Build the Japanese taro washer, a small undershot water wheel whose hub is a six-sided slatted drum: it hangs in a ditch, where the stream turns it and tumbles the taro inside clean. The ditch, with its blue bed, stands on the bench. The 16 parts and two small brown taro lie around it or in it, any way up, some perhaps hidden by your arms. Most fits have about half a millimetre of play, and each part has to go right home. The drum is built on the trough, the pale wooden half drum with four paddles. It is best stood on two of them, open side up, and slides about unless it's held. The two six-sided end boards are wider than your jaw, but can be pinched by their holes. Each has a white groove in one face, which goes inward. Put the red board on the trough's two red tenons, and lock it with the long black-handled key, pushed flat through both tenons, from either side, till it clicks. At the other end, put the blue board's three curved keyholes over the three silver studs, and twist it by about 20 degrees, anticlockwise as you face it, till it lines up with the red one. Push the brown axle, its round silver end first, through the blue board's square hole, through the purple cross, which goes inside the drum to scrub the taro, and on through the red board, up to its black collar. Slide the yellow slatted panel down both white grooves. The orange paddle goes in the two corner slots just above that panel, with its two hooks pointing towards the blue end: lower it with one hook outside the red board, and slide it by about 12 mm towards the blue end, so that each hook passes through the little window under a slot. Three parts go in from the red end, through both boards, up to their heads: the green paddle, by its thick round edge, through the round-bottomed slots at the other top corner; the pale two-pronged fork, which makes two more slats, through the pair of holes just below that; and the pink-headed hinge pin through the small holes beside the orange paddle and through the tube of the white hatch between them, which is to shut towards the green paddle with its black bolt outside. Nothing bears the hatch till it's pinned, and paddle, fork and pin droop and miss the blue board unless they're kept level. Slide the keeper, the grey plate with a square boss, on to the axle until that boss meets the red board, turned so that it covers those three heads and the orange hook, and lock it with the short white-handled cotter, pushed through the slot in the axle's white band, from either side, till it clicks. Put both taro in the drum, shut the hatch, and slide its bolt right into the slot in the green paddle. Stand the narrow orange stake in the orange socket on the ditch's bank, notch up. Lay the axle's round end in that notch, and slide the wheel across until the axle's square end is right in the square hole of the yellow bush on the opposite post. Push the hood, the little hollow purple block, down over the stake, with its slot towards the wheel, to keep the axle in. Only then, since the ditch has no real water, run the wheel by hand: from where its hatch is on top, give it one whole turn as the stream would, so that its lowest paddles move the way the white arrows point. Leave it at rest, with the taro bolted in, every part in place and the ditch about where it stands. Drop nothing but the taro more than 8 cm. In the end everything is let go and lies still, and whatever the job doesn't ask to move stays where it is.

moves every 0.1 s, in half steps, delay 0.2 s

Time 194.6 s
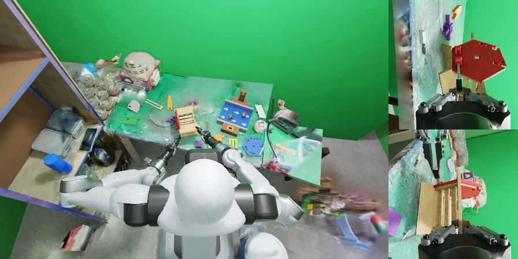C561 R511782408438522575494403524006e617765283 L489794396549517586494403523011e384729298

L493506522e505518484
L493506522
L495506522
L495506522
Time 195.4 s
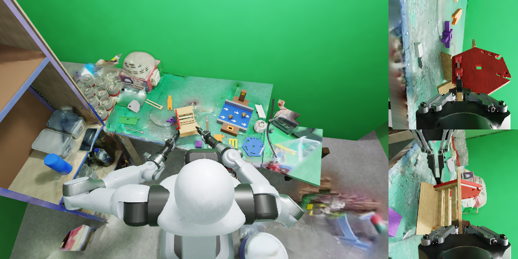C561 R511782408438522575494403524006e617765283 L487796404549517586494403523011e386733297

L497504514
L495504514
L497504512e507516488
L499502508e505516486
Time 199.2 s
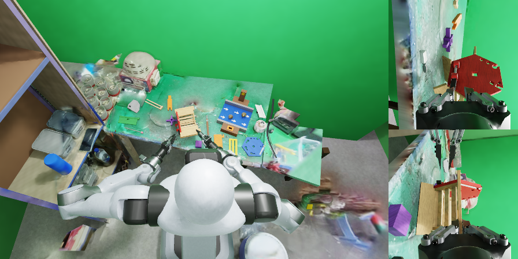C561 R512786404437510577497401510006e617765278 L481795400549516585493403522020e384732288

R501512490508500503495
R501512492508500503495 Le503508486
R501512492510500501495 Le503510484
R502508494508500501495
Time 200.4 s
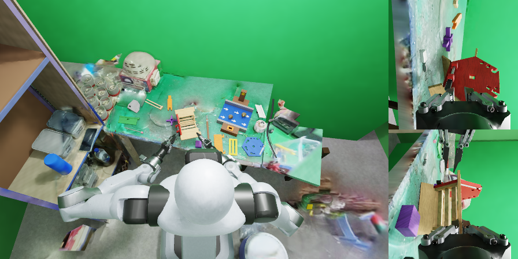C561 R512789402437501578499400501006e615766275 L481795400549516585493403523020e385733286

R500500500500500500519 L500486494509500511510
R500500500500500500516 L499478492515500521507
R502502500498500500505 L497472490522500527500
L499466488524500527500
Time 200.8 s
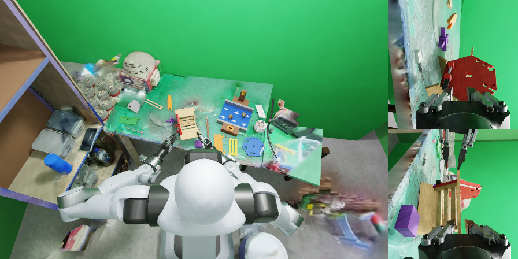C561 R512788402437500578500400500023e615766275 L481792399548515587502401516029e384733286

L499464488524500529500
R511502489500500498500 L501464488524502529500
R523500477 L499464488524502529500
R536500460 L497466490524500529500e497496486
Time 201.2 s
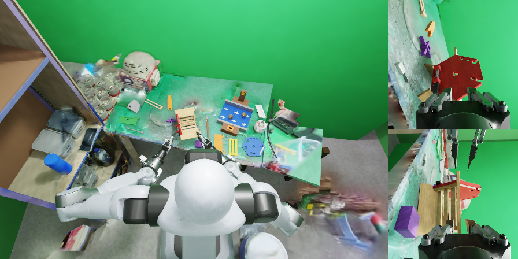C561 R512789401437501577500400501024e617764273 L482785397546508588523403497029e383731286

R545498449 L499464490524500529500e499500482
R530502466 L498480494513498515500
R527502484496502496540 L500478494513498515500
R535500490492502493540 L499470490522500525500
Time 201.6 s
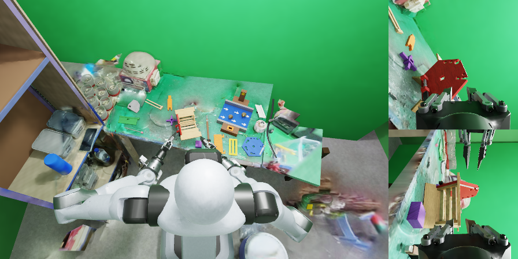C561 R519789392437502577499400501024e623759268 L482779395545503589540410483029e383729284

R552506491481502487540 L505464488524500529500
R560506494475502484523 L507466490524500529500e503506482
R566500494475502482511 L515462489524500529500e506514474
R570502494473504480500 L515466491524498529500
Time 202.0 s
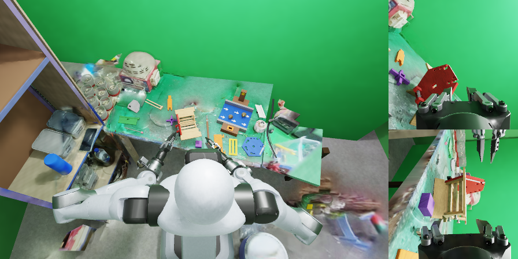C561 R527791391438514577492401512070e629752267 L482773393545498589555422471029e382728284

R570504494473504480500 L523462491526500526500
R570500494473502480500e554418527 L529464490524500527500
R572504493471502480500e550414531 L538464492524500527500e518534475
R570502496473502480500 L541462489524500527500e522542469
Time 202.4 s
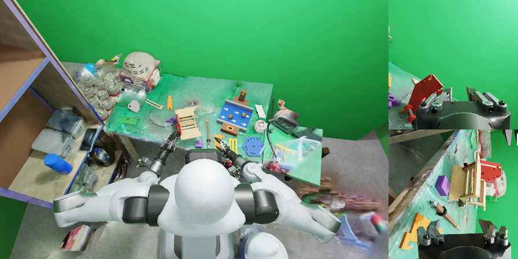C561 R542794389444539573479408533076e640737269 L486765391546491588570443458029e384731281

R570502496475502480500 L540464491524498527500
R570502498473502480500 L546464491524500527500
R572502497473504478500 L550464491524500527500
R572500499475504478500 L552462493524500527500e527540490
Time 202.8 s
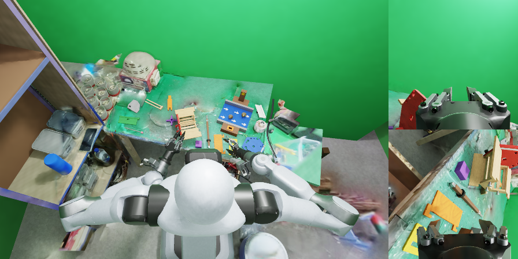C561 R559797386454565560466424555076e649721275 L497757389549485586581471449029e388739278

R572502497473502480500 L554460491524500527500e528540492
R574504499473502480500 L550462491524500527500
R576504503473504480500 L552462491524500527500
R572506499473504480500 L552462491526500526500
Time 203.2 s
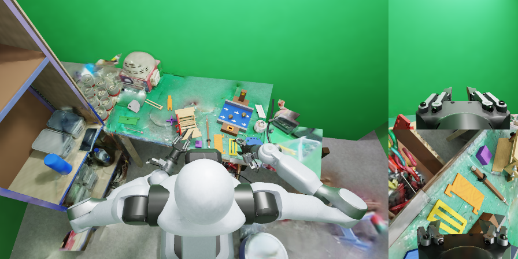C561 R571798384465581547457441569076e651715280 L506751387552481583584495446029e392745277

R572506501473504480500 L552462491524502527500
R570506500471504482500 L550464491522502527500
R568506502473504482500 L540468491519500519500e519522511
R562506500477504483500e495510542 L528480494513500511500e516518505
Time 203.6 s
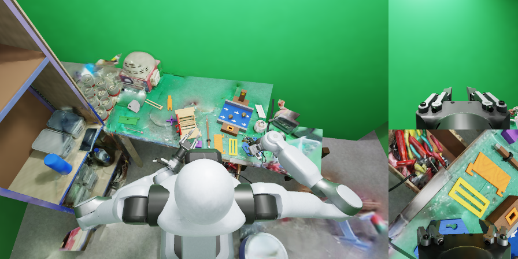C561 R589801382481595526451468581076e650719287 L518742385558478579581526448029e397751280

R542504501485504489500e500492534 L516492497504502506500
R538502500485502491500 L508496497
R534504498485502491500
R528502502490502493500e500490526
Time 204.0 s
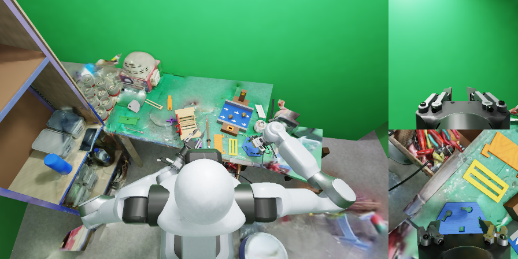C561 R598802381490599514450483585076e649721293 L521740384559477578580532449029e399753281

R524502498492502495500e504478524
R524500498492502495500
R514502499494502496500
R508502501496500496500e503482516
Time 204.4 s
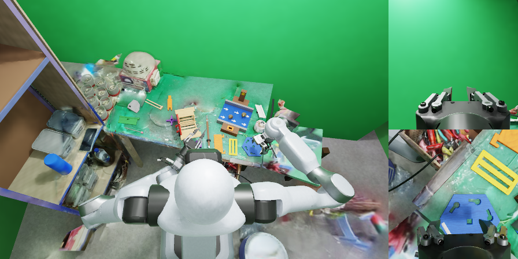C561 R604802381495600506450492586076e649720297 L522740384559477577580532449029e399753282

R514502499494500496500e505474518
R520500499494502494500
R518500499494502494500
R508500499
